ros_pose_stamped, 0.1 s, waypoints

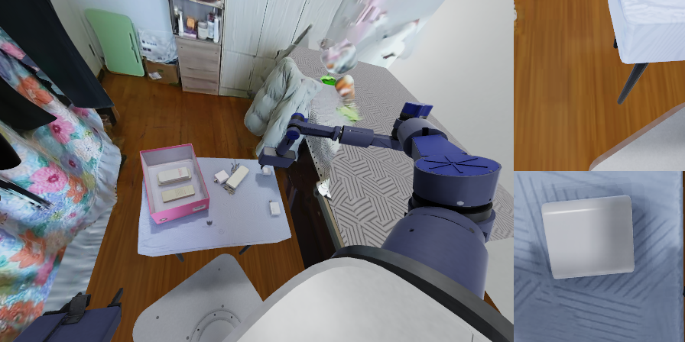R 460 -555 56, 10 -8 -99, -60 -80 0, 71. L 346 160 117, 54 -34 -77, -53 -85 1, 82. Base. Head -40 62. Camera 205 -47 746, 32 -51 -80, -59 -76 25
right_pose: {position: {x: 0.4597, y: -0.5548, z: 0.0560}, orientation: {x: 0.947, y: -0.313, z: 0.061, w: 0.021}}
right_gripper: {position: 0.0708}
left_pose: {position: {x: 0.3461, y: 0.1603, z: 0.1171}, orientation: {x: 0.905, y: -0.257, z: 0.325, w: 0.096}}
left_gripper: {position: 0.0820}
base: {forward: 0.0000, left: 0.0000, turn_left: 0.000}
head: {pan: -0.698, tilt: 1.081}

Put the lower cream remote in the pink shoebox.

right_pose: {position: {x: 0.4596, y: -0.5534, z: 0.0579}, orientation: {x: 0.945, y: -0.322, z: 0.059, w: 0.020}}
right_gripper: {position: 0.0715}
left_pose: {position: {x: 0.3461, y: 0.1599, z: 0.1172}, orientation: {x: 0.906, y: -0.256, z: 0.324, w: 0.095}}
base: {forward: 0.0000, left: 0.0000, turn_left: 0.001}
head: {pan: -0.692, tilt: 1.080}
